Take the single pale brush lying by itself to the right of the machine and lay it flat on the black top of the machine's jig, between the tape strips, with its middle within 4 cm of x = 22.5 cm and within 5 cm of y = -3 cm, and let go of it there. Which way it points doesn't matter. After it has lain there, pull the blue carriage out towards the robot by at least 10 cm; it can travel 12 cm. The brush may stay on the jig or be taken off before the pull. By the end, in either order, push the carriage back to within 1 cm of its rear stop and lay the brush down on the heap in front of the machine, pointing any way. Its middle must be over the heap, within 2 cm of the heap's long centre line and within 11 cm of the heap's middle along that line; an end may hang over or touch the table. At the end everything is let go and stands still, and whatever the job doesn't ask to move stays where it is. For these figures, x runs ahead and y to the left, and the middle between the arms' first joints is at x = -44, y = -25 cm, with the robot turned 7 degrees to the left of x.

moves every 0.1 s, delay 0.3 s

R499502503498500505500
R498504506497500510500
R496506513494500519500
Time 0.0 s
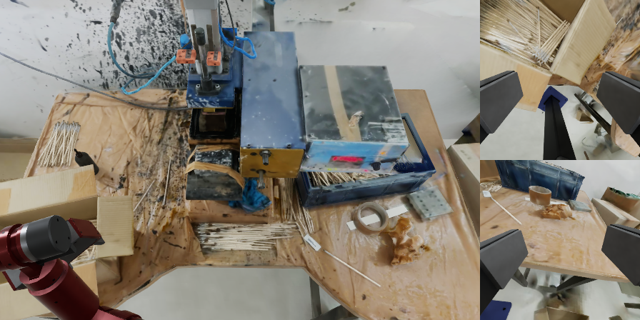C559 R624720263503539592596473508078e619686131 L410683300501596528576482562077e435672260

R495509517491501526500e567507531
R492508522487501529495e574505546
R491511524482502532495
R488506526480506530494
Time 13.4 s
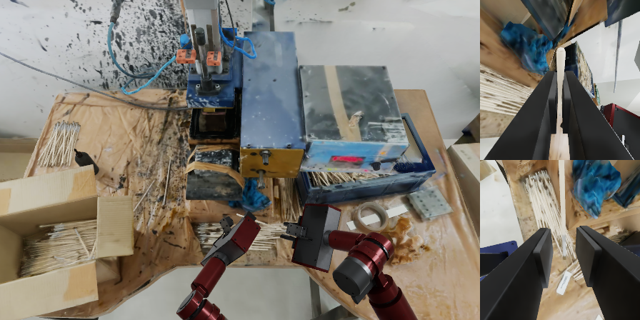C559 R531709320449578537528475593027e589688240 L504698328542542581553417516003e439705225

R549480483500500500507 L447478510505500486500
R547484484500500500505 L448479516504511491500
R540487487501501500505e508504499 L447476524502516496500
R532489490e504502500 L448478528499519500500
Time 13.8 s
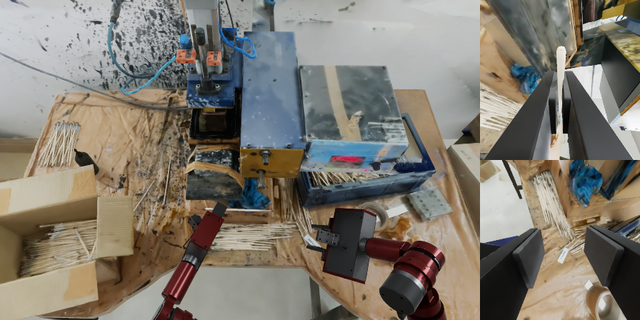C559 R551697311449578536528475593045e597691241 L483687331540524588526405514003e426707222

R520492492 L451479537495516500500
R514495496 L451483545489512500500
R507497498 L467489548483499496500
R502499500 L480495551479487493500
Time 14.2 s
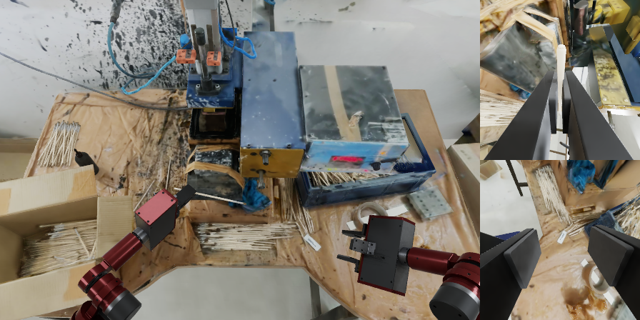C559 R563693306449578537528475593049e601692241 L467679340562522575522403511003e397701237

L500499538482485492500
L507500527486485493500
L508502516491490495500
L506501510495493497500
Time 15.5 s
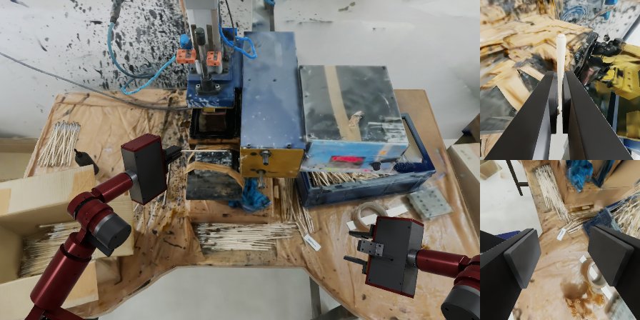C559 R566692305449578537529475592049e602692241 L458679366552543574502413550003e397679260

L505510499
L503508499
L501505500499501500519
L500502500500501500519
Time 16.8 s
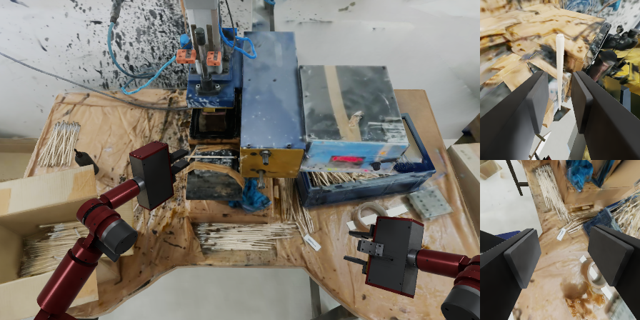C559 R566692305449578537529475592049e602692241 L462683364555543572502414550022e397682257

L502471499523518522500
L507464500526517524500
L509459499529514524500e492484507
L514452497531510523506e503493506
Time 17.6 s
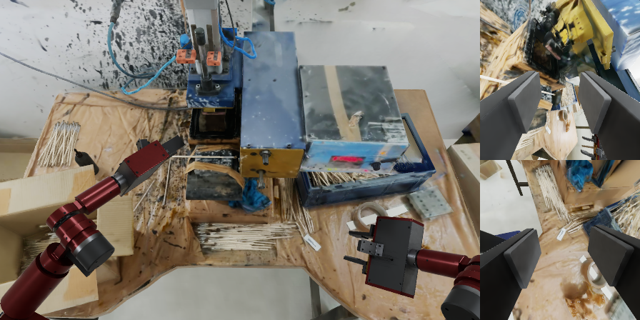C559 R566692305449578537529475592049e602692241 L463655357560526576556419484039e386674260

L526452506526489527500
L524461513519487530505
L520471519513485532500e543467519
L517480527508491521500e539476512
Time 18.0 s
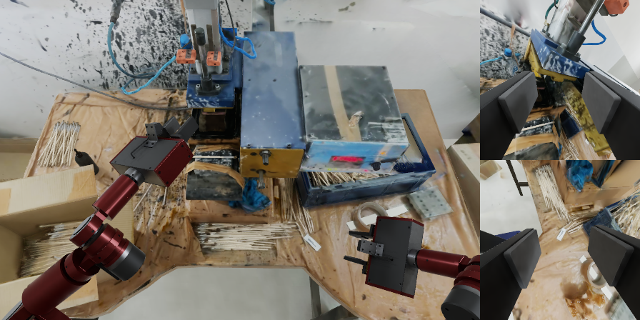C559 R566692305449578537529475592049e602692241 L472633357546508588582460460047e396670265

L517492533503497508500
L510498530501499503500
L508499523
L505500517500499500495e516495500
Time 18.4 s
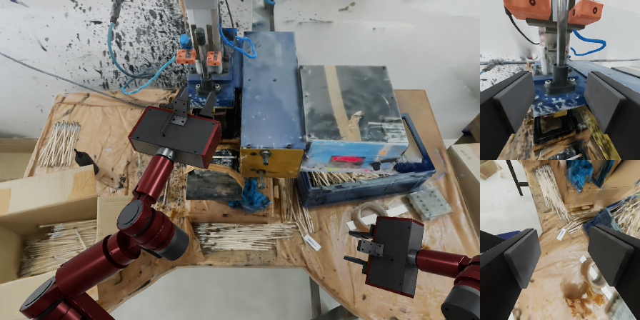C559 R566692305449578537529475592049e602692241 L480623367529505596596499471051e412659271

L504500513500499500495e515498499
L503500507500500500492
L501499502500500500493
hold
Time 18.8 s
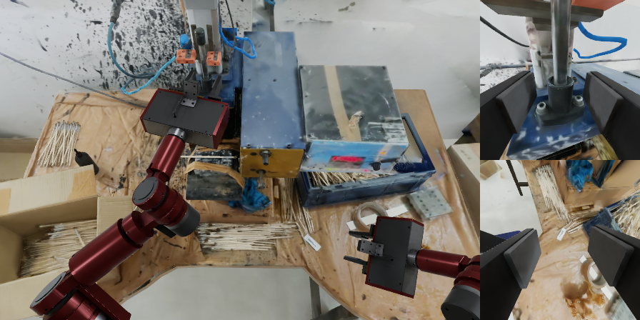C559 R566692305449578537529475592049e602692241 L483623377528505596596501472048e418655272

hold
hold
hold
L501500500500500500495
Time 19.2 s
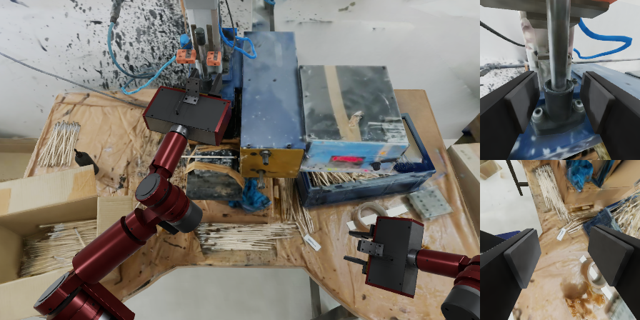C559 R566692305449578537529475592049e602692241 L483623378528505596596500472041e420654272

L501500499500500500495
L501500499500500500493
L500500500500500500493
L500500500500500500493
L500500500500500500493
L500500500500500500493
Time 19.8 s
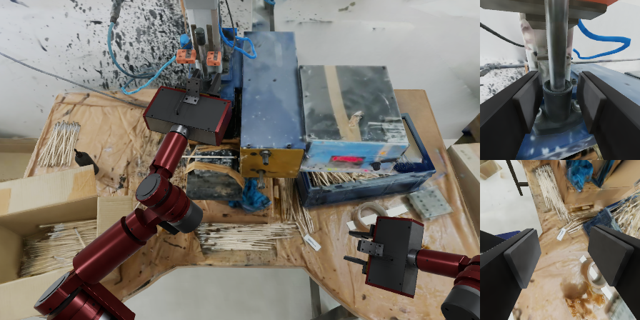C559 R566692305449578537529475592049e602692241 L484623378528505596596500472033e420654272

L500500500500500500493
L501500500500500500493
L501500500500501500493
L500500500500500500500
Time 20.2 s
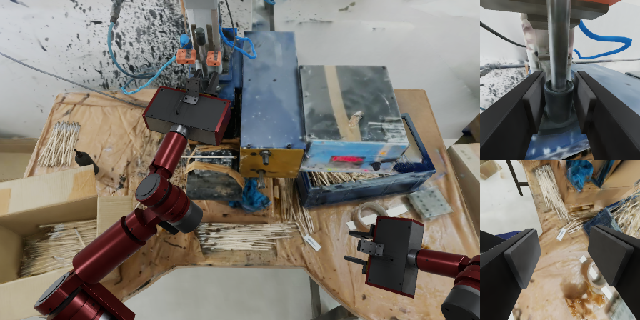C559 R566692305449578537529475592049e602692241 L483623378528505596596500472024e420654272

L500500500
L499500499500500500514
hold
L500500500500500500493
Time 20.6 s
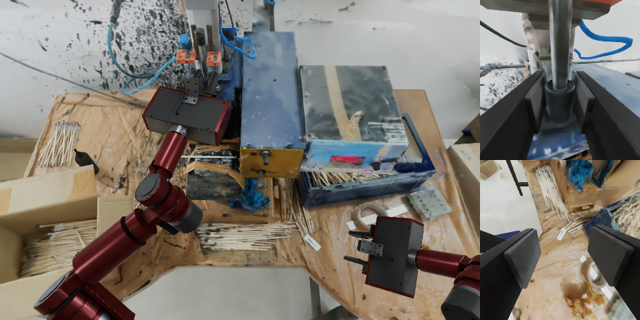C559 R566692305449578537529475592049e602692241 L483623378528505596596500472024e420654272

L500500500500500500493
L500500500500500500494
L500500500500500500495
hold
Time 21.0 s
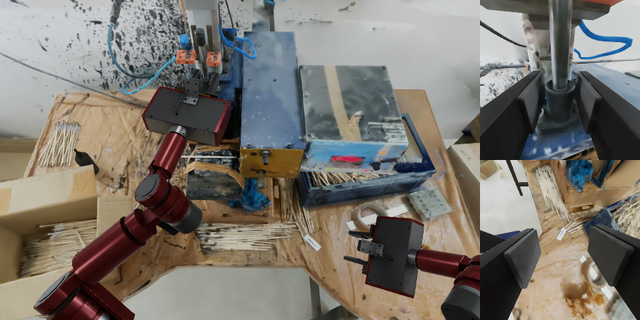C559 R566692305449578537529475592049e602692241 L483623378528505596596500472030e420654272

hold
hold
L500497500500500500507
L500495500500500500507
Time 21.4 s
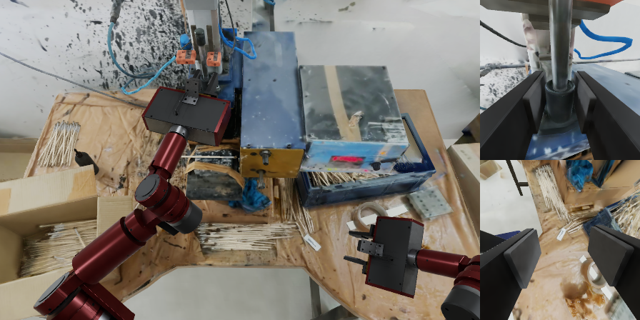C559 R566692305449578537529475592049e602692241 L483623378528505596596500472025e420654272

L500497500500500500493
L500499500500500500493
L500500500500500500493
L500500500500500500493
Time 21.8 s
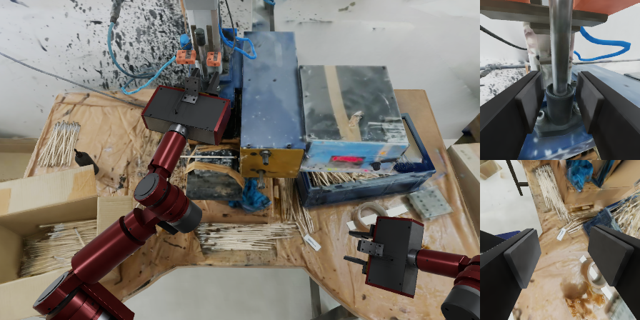C559 R566692305449578537529475592049e602692241 L483622378528505596596500472029e420654272

L500500500500500500493
L500500500500500500495
L500500500500500500495
L500500500500500500507
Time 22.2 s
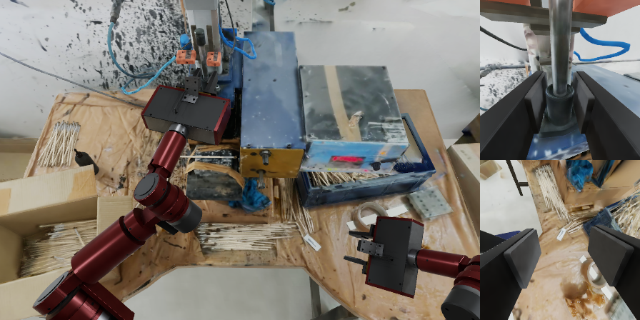C559 R566692305449578537529475592049e602692241 L483621377528505596596500472024e420654272

hold
hold
hold
L500500498
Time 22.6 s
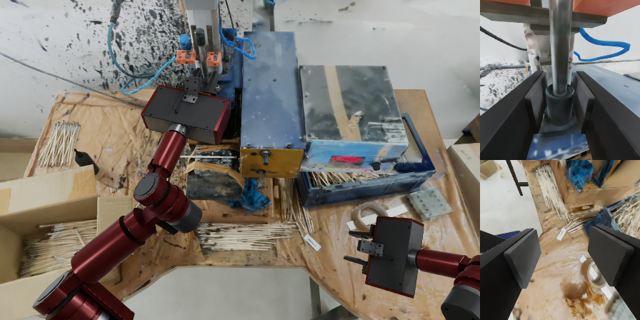C559 R566692305449578537529475592049e602692241 L483621377528505596596500472024e420654272

L500500496
L500500487
L500500480
L500500471
L500500464e500522494
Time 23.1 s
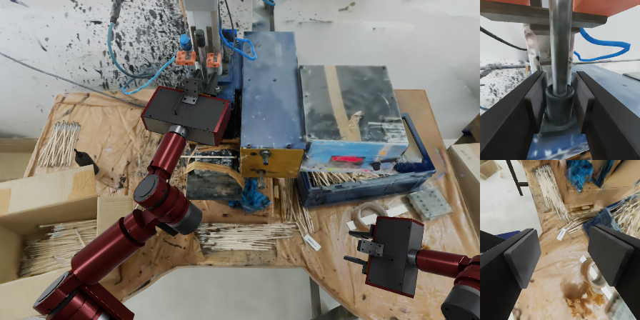C559 R566692305449578537529475592049e602692241 L483621376528505596596500472024e419655272

L501501462e503523493
L501501462
L501501469
L501501475
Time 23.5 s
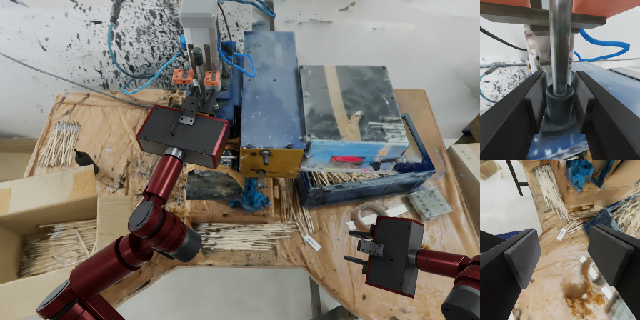C559 R566692305449578537529475592049e602692241 L483621363528505596596500472024e418661270

L500500485
L500500493e509508496
L500500497e509507496
hold
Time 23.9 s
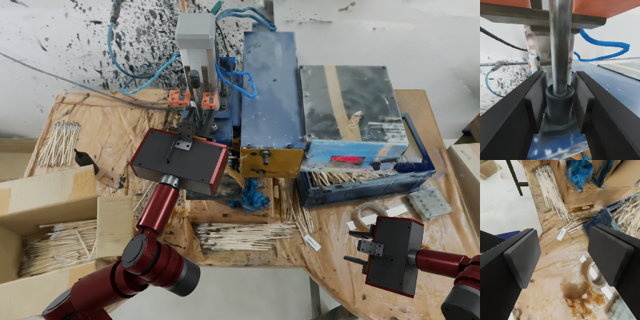C559 R566692305449578537529475592049e602692241 L482621350528505596596500472024e418667268

hold
hold
L501500502
L501500503
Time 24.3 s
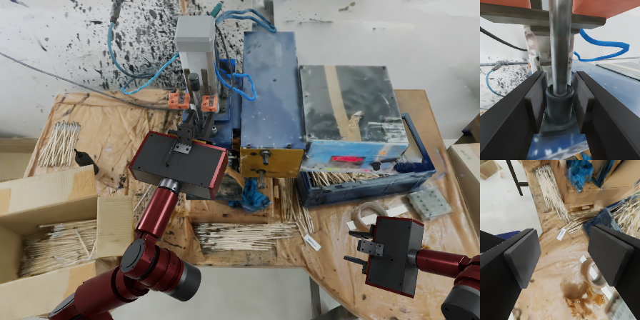C559 R566692305449578537529475592049e602692241 L482621349528505596596500472024e420668267

L500500508
L500500514
L500500522
L500500527e506493502
L500500531e507491503
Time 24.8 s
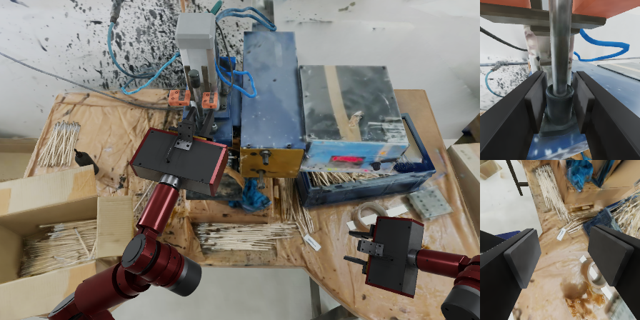C559 R566692305449578537529475592049e602692241 L482621353528504596596500472024e420667268

L500500533
L500500531
L500500529
L500500523
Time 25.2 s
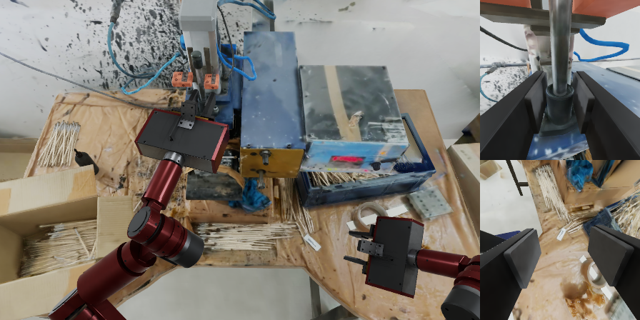C559 R566692305449578537529475592049e602692241 L483621364528504596596500472024e422664268

L500500517
L500500510
L500500505
L500500502
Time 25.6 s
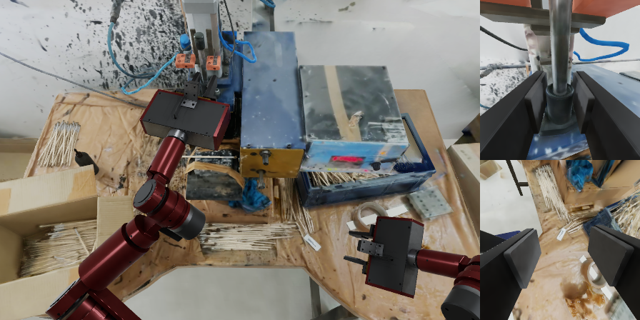C559 R566692305449578537529475592049e602692241 L483622375528504596596500472024e423658270

Le505502499
Le505502499
hold
hold
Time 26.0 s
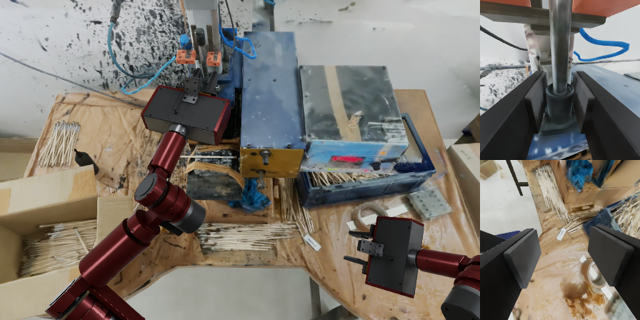C559 R566692305449578537529475592049e602692241 L483622377528505596596500472024e424657270

hold
hold
L500500500500500500520
L500500499500500500520
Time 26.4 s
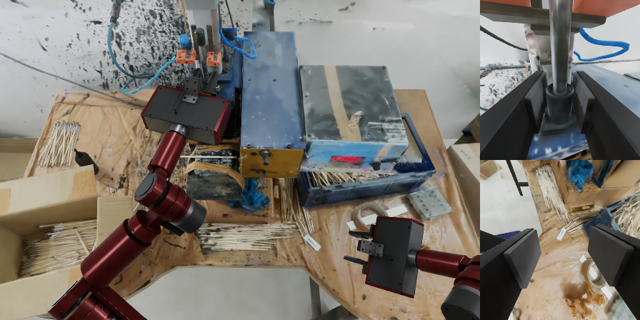C559 R566692305449578537529475592049e602692241 L483622377528505596596500472024e425657270

L498499491500500500509
L496499483
L490503471497501497500
L486507461495501494500
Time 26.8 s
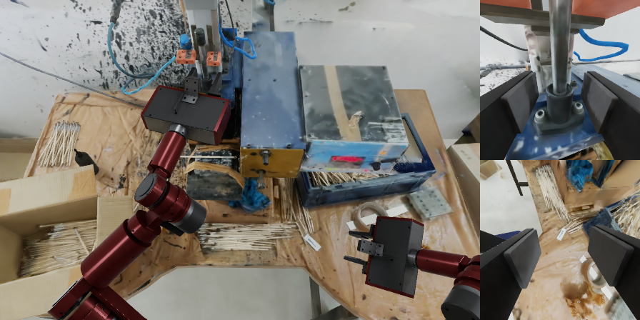C559 R566692305449578537529475592049e602692241 L483621376528505596596500472044e424658270

L481522466484501483500e498524490
L477536474473502473500
L479539482470497470500
L480541488470491472500
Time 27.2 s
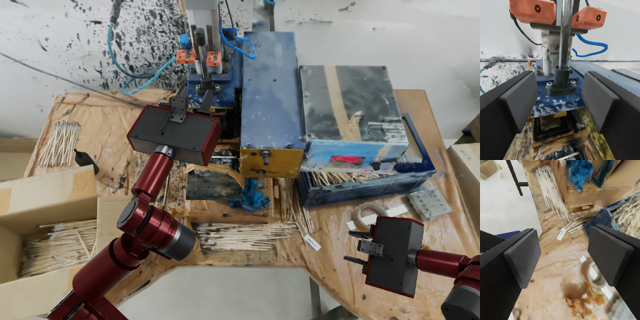C559 R566692305449578537529475592049e602692241 L477624364529511595595489472045e421665268

L485542495471485473495
L488543501472481474495
L491544504475479473493
L491545506477478472493
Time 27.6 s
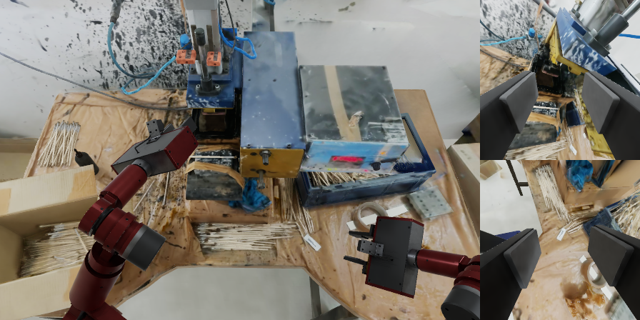C559 R566692305449578537529475592049e602692241 L467642357531540586582443497044e426670265

L490547504480481471493
L488545502484484469494
L487540499488490471494
L488533497491495475495
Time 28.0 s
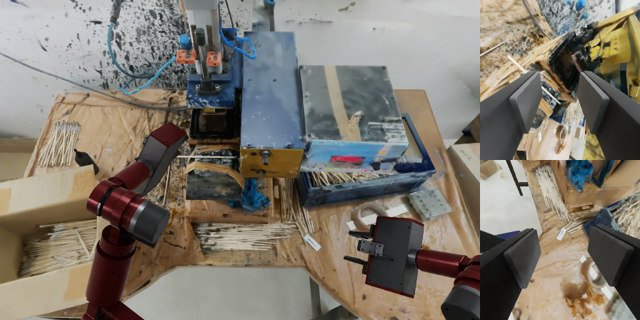C559 R566692305449578537529475592049e602692241 L462661359526560576546423545035e435670262

L490523497494497483500
L493515497497499489500
L496507499499500495500
L498503500
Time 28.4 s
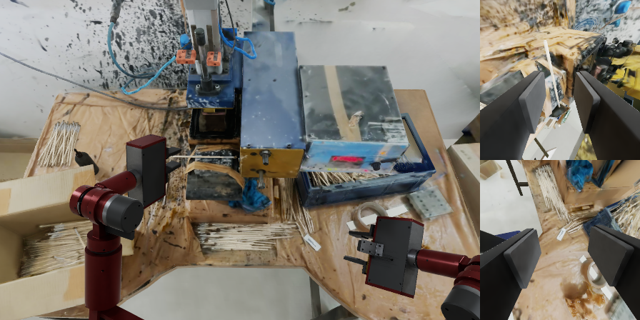C559 R566692305449578537529475592049e602692241 L458676359541560569508422563028e435675258

hold
hold
L503505505500500500495
L506509510500500500495
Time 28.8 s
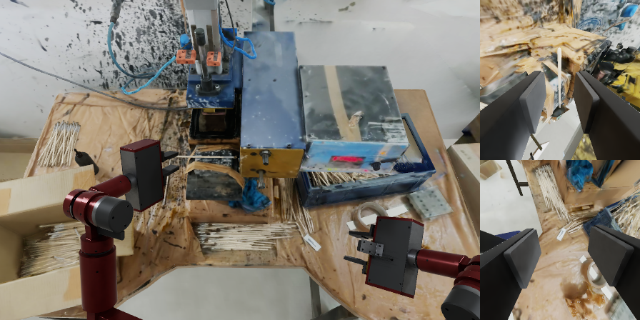C559 R566692305449578537529475592049e602692241 L457679359544558568503423564028e434677257

L508512512499500500491
L509513514499500500492
L508510512500500500494
L506508509500500500495
L503505504500500500493
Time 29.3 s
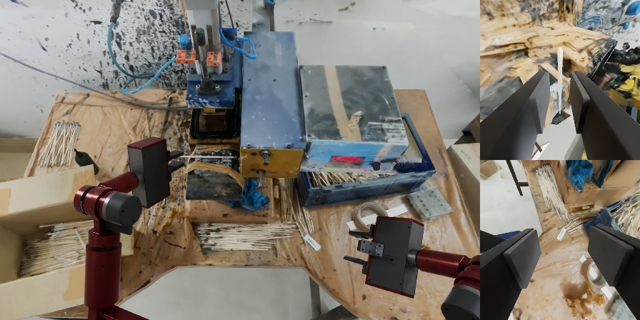C559 R566692305449578537529475592049e602692241 L460684364544559568502424564018e434676258

L500501501500500500494
L500500500500500500495
L500500500500500500495
hold
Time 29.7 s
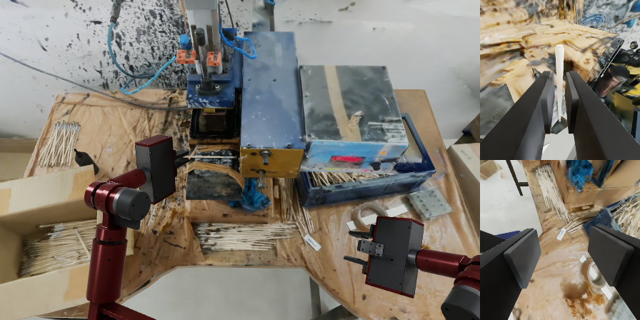C559 R566692305449578537529475592049e602692241 L462685366544559568502423564009e434675259

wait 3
L499492500500500500506
L497484500
L497482501
L497484501
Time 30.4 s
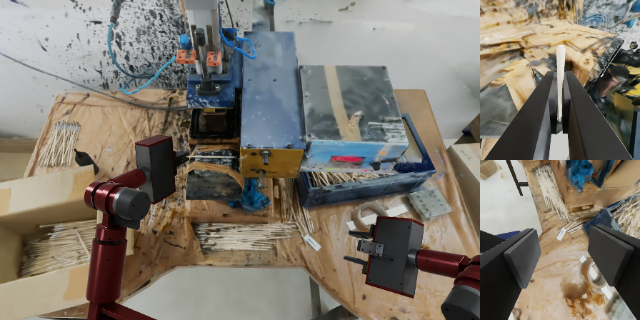C559 R566692305449578537529475592049e602692241 L462685366544559568503424564003e434675259

L498491500
L499497500
hold
hold
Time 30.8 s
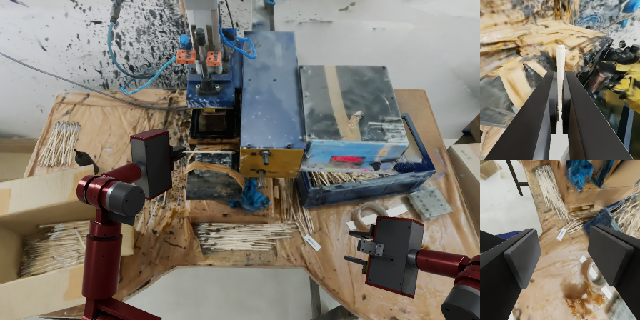C559 R566692305449578537529475592049e602692241 L461679367544559568503424564003e433672261

L497500491496501501500
L494500482491502503500
L490499467485503507500
L486500454479505510500
L489506447480506514500
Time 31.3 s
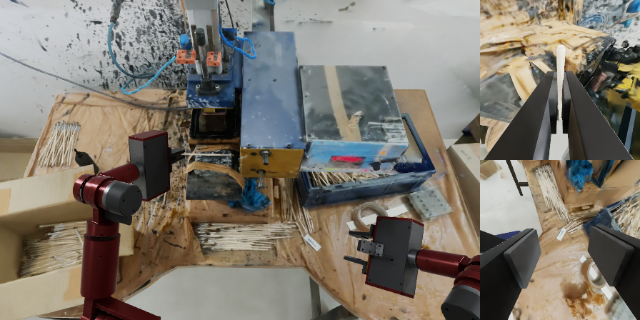C559 R566692305449578537529475592049e602692241 L460679363544563564505427568003e433671261

L493513443483506518500
L508528450493506520500
L519540459503507520500
L530551469510506516500
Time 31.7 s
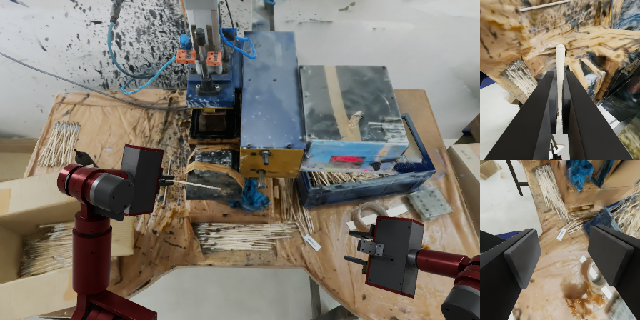C559 R566692305449578537529475592049e602692241 L454682343533586540522452585003e434667263

L536555480515504513500
L538558487515502506500
L539558493514500500500e488546454
L534554499506496486500e487531466
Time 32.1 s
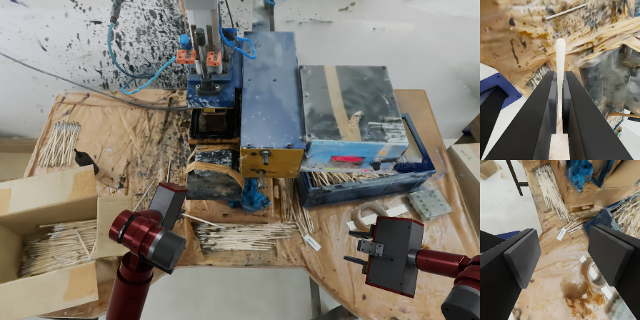C559 R566692305449578537529475592049e602692241 L461698328512587547540452578003e440683250

L529551505498494474500
L518538506493493473500
L509527505491494475500
L503522504495497486500
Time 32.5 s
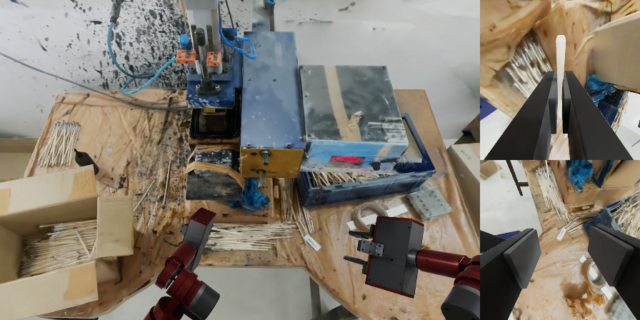C559 R566692305449578537529475592049e602692241 L478720328520577560530436571003e438700234

L499523501498499497500e489505498
L500519499e490504499
L499513499
L500506499
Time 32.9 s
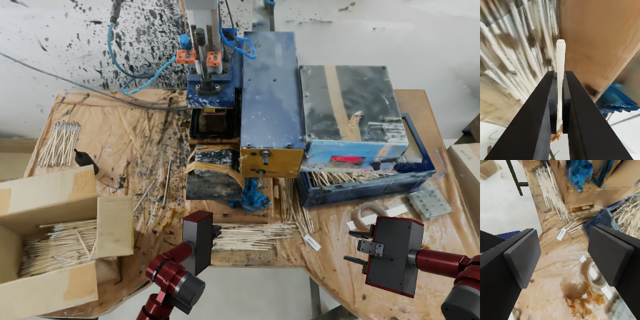C559 R566692305449578537529475592049e602692241 L482732329538574555507438578003e437702230

hold
hold
hold
L500500500500500500514
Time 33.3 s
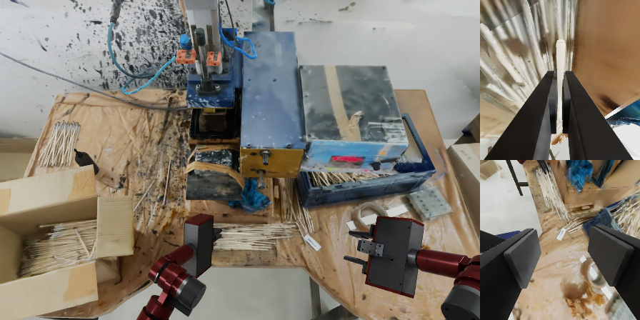C559 R566692305449578537529475592049e602692241 L482736329537575555508439579003e434704229

L500500500500500500510
hold
hold
hold
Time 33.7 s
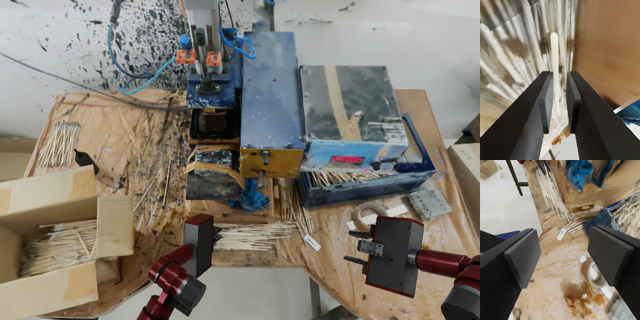C559 R566692305449578537529475592049e602692241 L482736329537575555508439579013e434704229

hold
L497494496
L494489492
L490478487500500500510
L486470483500500500510
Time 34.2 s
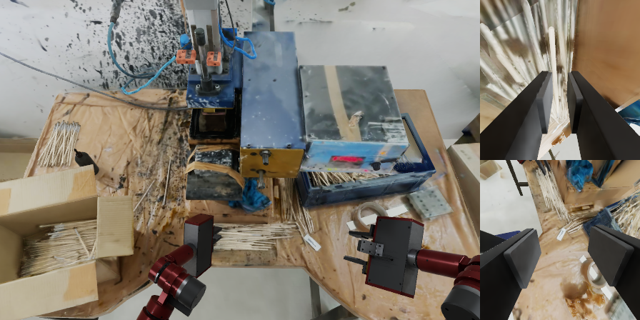C559 R566692305449578537529475592049e602692241 L481736329537575554508439579014e434704229

L482463486501500500517
L480458489501500500514
L483462492501500500512
L486469494501500500509
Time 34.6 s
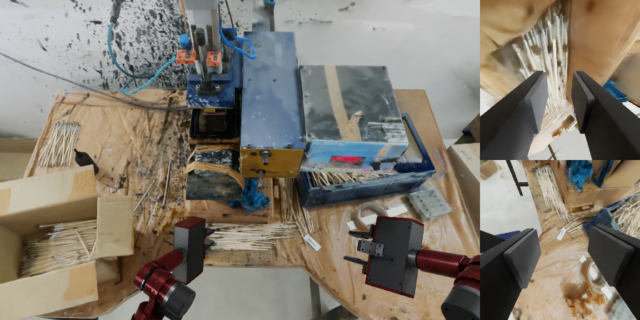C559 R566692305449578537529475592049e602692241 L476726323537576554508440579029e434704228

L490478496501500500506
L494485498
L497493499
L499497500
